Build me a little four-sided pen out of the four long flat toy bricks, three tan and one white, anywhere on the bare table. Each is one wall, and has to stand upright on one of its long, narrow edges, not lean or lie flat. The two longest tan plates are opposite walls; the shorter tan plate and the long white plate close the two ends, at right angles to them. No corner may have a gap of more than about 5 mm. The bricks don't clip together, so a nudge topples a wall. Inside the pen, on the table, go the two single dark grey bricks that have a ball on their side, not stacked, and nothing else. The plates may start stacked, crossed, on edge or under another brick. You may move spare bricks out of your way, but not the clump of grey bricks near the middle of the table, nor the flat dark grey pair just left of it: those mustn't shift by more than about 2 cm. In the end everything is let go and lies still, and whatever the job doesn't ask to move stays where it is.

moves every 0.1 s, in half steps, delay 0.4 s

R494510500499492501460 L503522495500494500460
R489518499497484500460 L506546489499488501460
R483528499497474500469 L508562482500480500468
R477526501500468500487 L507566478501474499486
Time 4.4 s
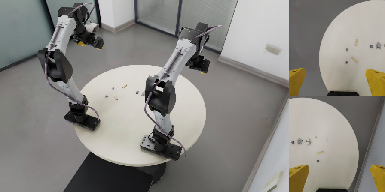C544 R556641440517588544593500464094 L429641491517588544593500464094

R473522503503464500494 L504568475501470499494
R479508503506472500500 L501544483503476500500
R479510503507470499500 L499546487503474500500
R477514504507468499500 L502554490504472499500
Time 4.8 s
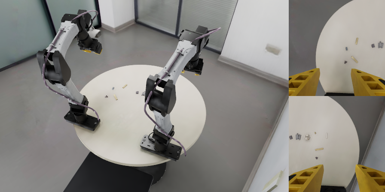C544 R555646439514590540595499470045 L431650489515589542595500468045

R474520501504464499500 L502570482501470499500
R480510504506472500500 L499548487501476499500
R480510504506470500500 L501546489503474497500
R478514506504468499500 L505552493506474498500
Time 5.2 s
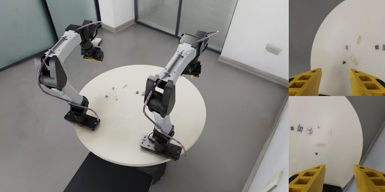C544 R552650439507591540599499484042 L433661486510590543597500477042

R474522504504464499500 L506568486503470497500
R478512506507472499500 L500548492501474499500
R477512507507470499500 L502546493503474497500
R474514507507468499500 L506554498504472496500
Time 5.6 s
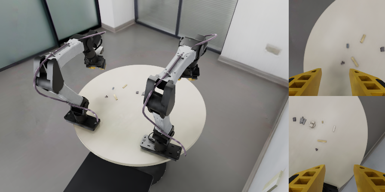C544 R549655438501592538600500498042 L434673483506590542599499488042

R470520505504462499500 L509570489502472496500
R474512507506470500500 L503548492500476497500
R475512508507468499500 L503552495500474497500
R474516510506466498500 L509560498502472496500
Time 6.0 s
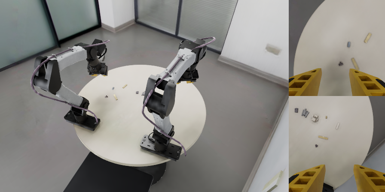C544 R547660438497593536599500510042 L436684481502591541600498498042

R470522508504462499500 L510578491499472496500
R475514508506470500500 L505556493500476497500
R473522508504464499500 L506554495500474497500
R468532509503456497500 L511560498503472495500
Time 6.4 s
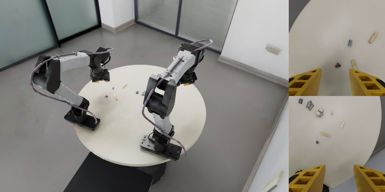C544 R545664438492594533597499524042 L438694479500591541600496508042

R471526507504464499500 L507550496500478497500
R471530507503460497500 L499538493499480499500
R468536509502454496500 L503526503501484499500
R463546509499446496500 L501518501503488500500
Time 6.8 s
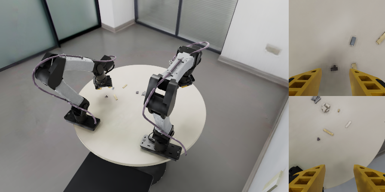C544 R542669437489595530592498539042 L440706478498592539598494519042

R464552508499446496500 L499510501501492501500
R468554507499444493500 L498500504504496502500
R469554504498444491500 L500498506
R470554505499444490500 L500498506
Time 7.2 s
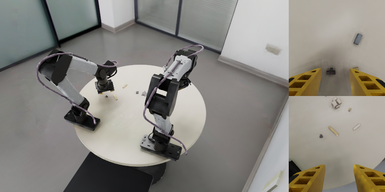C544 R538675438485596525582497557042 L441713476497593537596493527042

R470554505498444489500 L500498506
R471554504498444489500 L498498504
R471554504499444487500
R471556504501444489500
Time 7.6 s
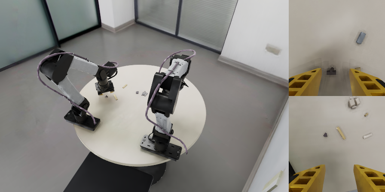C544 R533685438482597519563497577042 L441714476496593537596493529042

R471556504501446489500
R473550505504446486500
R473542508506446486500
R473540508508446485500
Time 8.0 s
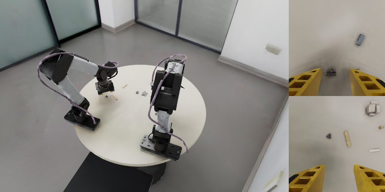C544 R528694439483598512539495592042 L441713477495592538595493529042

R474540510508448485500
R481528503503462489500
R486526502500470492500
R488526505502474493500
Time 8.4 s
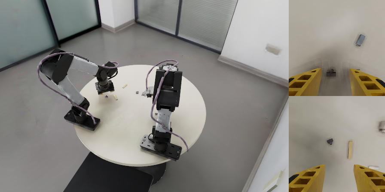C544 R523702440487599511512491599042 L441713477495592538595493529042

R487528503500476494500
R489524499499480496500
R492520500497484497500
R493518498496488498500
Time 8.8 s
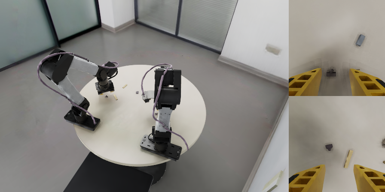C544 R520707441491599511492488599042 L441713477495592538595493529042

R493518498496490498500
R493520498496490498500
R493518498497490500500
R494512500497492500500
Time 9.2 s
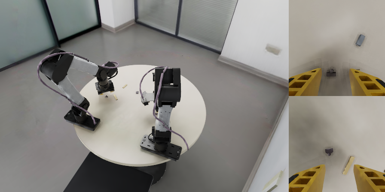C544 R519710441492599509483490598042 L441713477495592538595493529042

R494506500
R494502502
R494502502
R496502504
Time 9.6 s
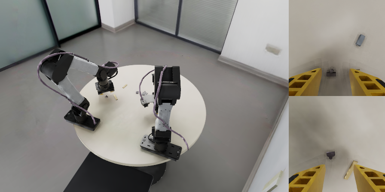C544 R519713441492600506480493598042 L441713477495592538595493529042

R496502504
R497500503
R498500504
R498498504
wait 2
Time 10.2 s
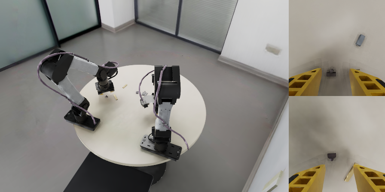C544 R519714440492600505478494597042 L441713477495592538595493529042

hold
R496508496499502501485
R493516493496502501485
R491520487493502501493
R494522481490502501500
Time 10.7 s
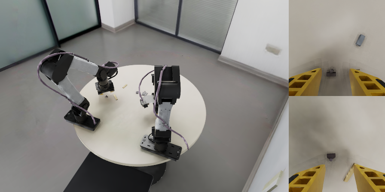C544 R518714440492600505477493597042 L441713477495592538595493529042

R497522481490504501500
R501522483490504501500
R500518484490504501500
R500516484490504501500
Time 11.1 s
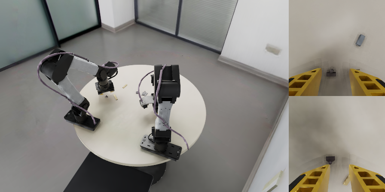C544 R518715440492600504476494597028 L441713477495592538595493529042

R501514486492504500500
R499510487493504501500
R499506490496504501500
R500504492
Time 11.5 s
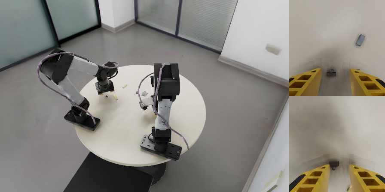C544 R517718439492600500476499597028 L441713477495592538595493529042

R500504492
R500504492
R500504492
R499504493
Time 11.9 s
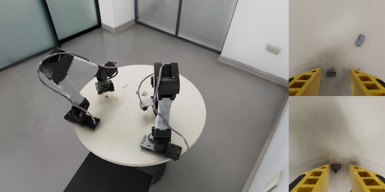C544 R517719438492600498476501597028 L441713477495592538595493529042

R500502494
hold
hold
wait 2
R497500500500500500495
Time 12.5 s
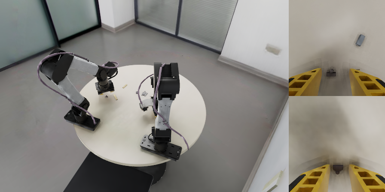C544 R517719437492600497477501597028 L441713477495592538595493529042

R497500500500500500495
R500500500500500500492
R500500500500500500492
R500500500500500500492
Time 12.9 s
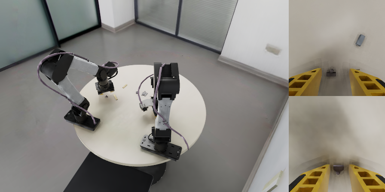C544 R517720437492600497477502597026 L441713477495592538595493529042

R500500500500500500493
R500500500500500500494
R500500500500500500494
R500500500500500500495
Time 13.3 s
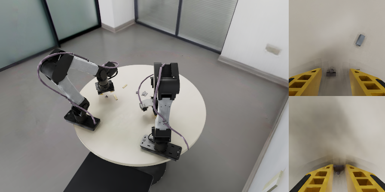C544 R517720437492600497478502597016 L441713477495592538595493529042

R500500500500500500506
hold
hold
hold
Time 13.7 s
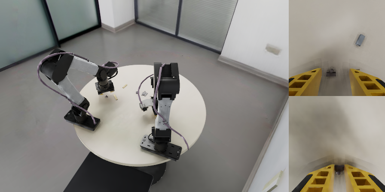C544 R517720437492600497478502597013 L441713477495592538595493529042

hold
R500488506506500500500
R499476514513500499500
R500456524523500501500
R501440531530500500500
R487434530533500501500
R476436527531500502500
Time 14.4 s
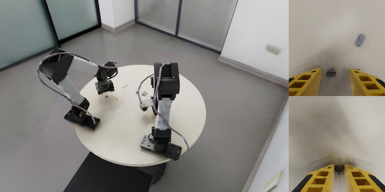C544 R517719437492600497478501597013 L441713477495592538595493529042

R449448518524500506500
R431458513518500508500
R439472509511502506500
R437486508504504507500
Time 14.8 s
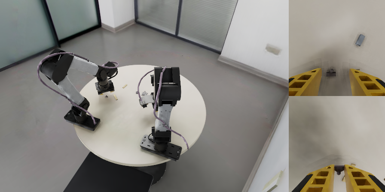C544 R516712441492599511478488597013 L441713477495592538595493529042

R429496507498506507500
R420502507494504505500
R438498515497506505500
R447496518500508503500
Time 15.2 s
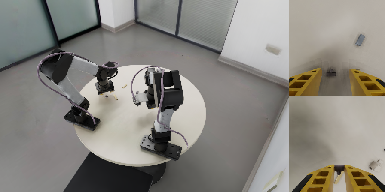C544 R507708441489598516475481595013 L441713477495592538595493529042

R451496520500506503500
R451500517499504501500
R458498519500504500500
R462496520501504501500
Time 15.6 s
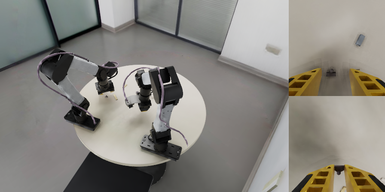C544 R497711439488599509475488596013 L441713477495592538595493529042

R473490524505504503500
R479492521504504502500
R479492521
R476496518503500500500
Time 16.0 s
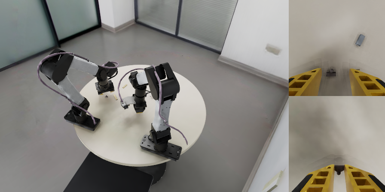C544 R491714438489599504476493597013 L441713477495592538595493529042

R476498518503500500500
R478498520503500500500
R480494520
R482490524507500502500
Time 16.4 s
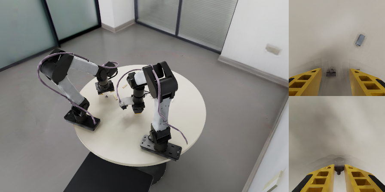C544 R489715437490599502477496597013 L441713477495592538595493529042

R483486526508500503500
R484486525508498503500
R484484525508498503500
R484484525508498503500
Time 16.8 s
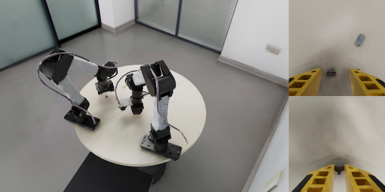C544 R488717436491600499477499597013 L441713477495592538595493529042

R488488519507498502500
R495494510
R498498504
hold
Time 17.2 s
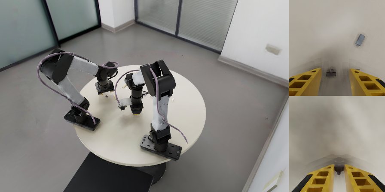C544 R487716437491600500477498597013 L441713477495592538595493529042

hold
hold
hold
R504506499497500497500
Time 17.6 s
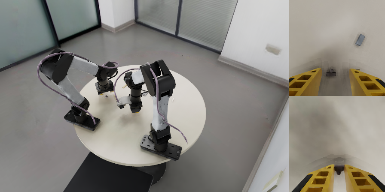C544 R486715439490599502477496597013 L441713477495592538595493529042

R506512498496500496500
R507512496496500496500
R507512493496500496500
R507514493495500497500
R506512495495500497500
R506510495
R504506496497500497500
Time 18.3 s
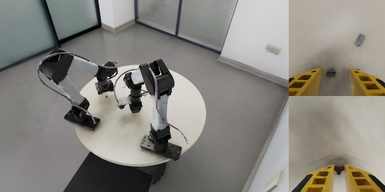C544 R486717439491600500477498597013 L441713477495592538595493529042

R504504496
R504504496
R503502497
R503502497
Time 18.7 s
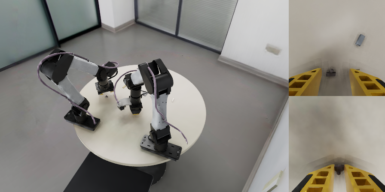C544 R486718438493600498477500597013 L441713477495592538595493529042

R503502497
R503502497
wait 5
R500500497500500500514
R500500497500500500514
R500500497499500499508
R503500497
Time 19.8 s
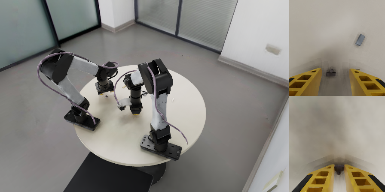C544 R487719438493600498477501597013 L441713477495592538595493529042

hold
hold
hold
hold
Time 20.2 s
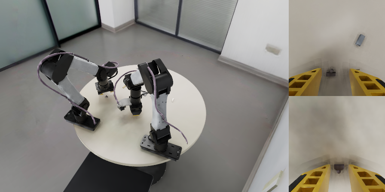C544 R487719438494600498476501597026 L441713477495592538595493529042

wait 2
L502504496500500500487
L502508493499502501487
L502514490494502502494
L498520486493502504500
L495522486491500505500
L494520487493500507500
L492520488493500507500
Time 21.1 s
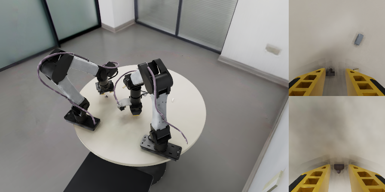C544 R487719438494600498476501597026 L441714477495592538596493528030

L492518488494498505500
L491518490494498505500
L492516491494498505500
L492514491496498504500
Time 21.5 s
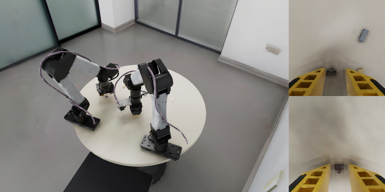C544 R487719438494600498476501597026 L441716475493594535596497527030

L493510493
L495506494
L495506494
L495506494
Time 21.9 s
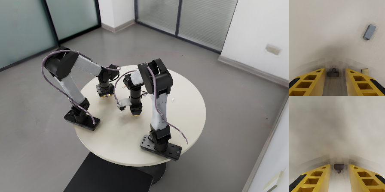C544 R487719438494600498476501597026 L441718474491594532596500527030

L495506494
L496506496
L496504498
hold
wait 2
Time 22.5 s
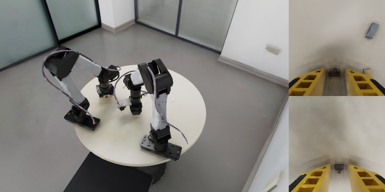C544 R487719438494600498476501597026 L440719474490594531596501528030

L497500500500500500495
L497500500499500501495
L496500498499500501492
L499500499499500501492
L499500499499500501492
L499500499499500501492
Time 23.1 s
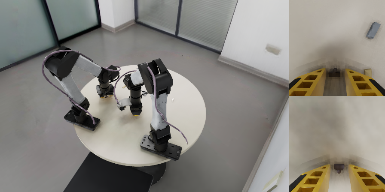C544 R487719438494600498476501597026 L440719474490594531596501528027

L499500499499500501492
L499500499500500500493
L499500499500500500495
L499500499500500500495
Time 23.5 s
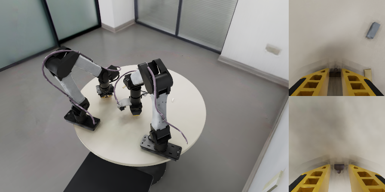C544 R487719438494600498476501597026 L440719474490594531596501528017

L499500499500500500506
hold
hold
hold
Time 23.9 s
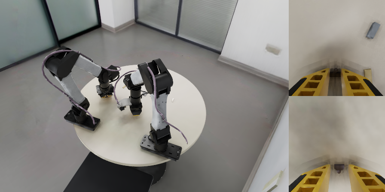C544 R487719438494600498476501597026 L440719474490594531596501528016

R497488505504500504500
R494476511508500506500
R488458516516500509500
R485438522523500514500
R487428525527504516500
R493430522526508514500
R503446519519516510540
R513460515514524506540
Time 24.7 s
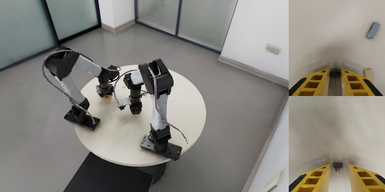C544 R486717439492600501476497597026 L440719474490594531596501528016

R523474514510536502519 L505488506504500496500
R533482516506546500500 L508476512509500492500
R537488515504550499500 L516456521518500487500
R540490515501552499500 L524440530525500480500
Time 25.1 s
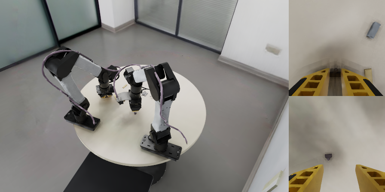C544 R485708442486598512480485597057 L440719474490594531596501528016

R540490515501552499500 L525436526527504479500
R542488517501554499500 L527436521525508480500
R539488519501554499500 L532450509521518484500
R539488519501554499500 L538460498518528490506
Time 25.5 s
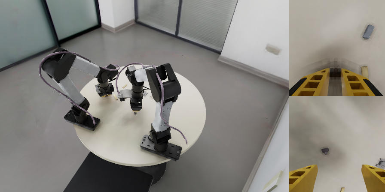C544 R489706444490598516500484599067 L441716474494593536596496528016

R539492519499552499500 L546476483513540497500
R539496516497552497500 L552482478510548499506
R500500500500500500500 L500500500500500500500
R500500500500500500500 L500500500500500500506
